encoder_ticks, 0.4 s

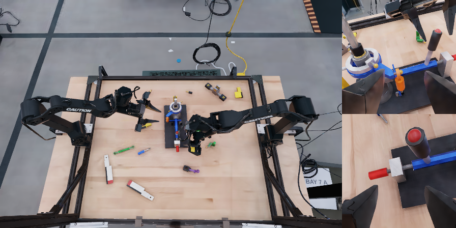R joints 2 93 58 -20 -1 16, -19 -54 104, -3 58 -81, 97 -18 -16, 50. L joints 22 79 32 21 26 25, 75 79 147, -10 -91 -39, -96 19 -20, 41. Camera -300 -2 1023, 40 2 -92, 1 -100 -2
2072,3101,2709,1819,2041,2229,50,2302,2946,2410,2288,2340,2332,41

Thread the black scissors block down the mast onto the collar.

2204,3356,3069,1435,2043,2392,50,2345,2892,2404,2328,2491,2566,49
